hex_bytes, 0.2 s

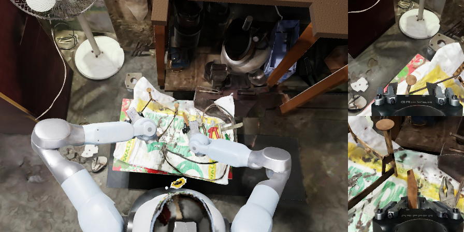R 91 1393 451, -14 79 60, 97 0 23, 18. L -207 1223 428, -34 82 46, 81 0 59, 58. Camera 1432, 1 94 33, 100 -1 0

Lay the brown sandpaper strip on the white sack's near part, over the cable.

7398086CD8DE8046DCFFF800800800800800800715
